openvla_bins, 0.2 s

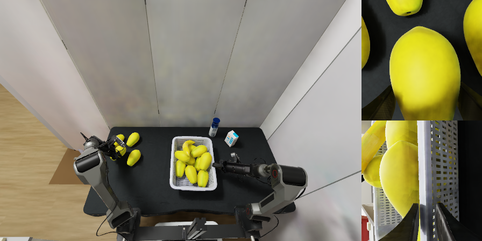R 205 268 923, -79 5 61, 53 56 63, 14. L -413 211 996, 18 43 88, 77 50 -40, 62. Camera 977, 3 -64 -76

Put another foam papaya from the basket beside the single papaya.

128 128 128 128 128 128 14 127 132 134 128 128 127 115
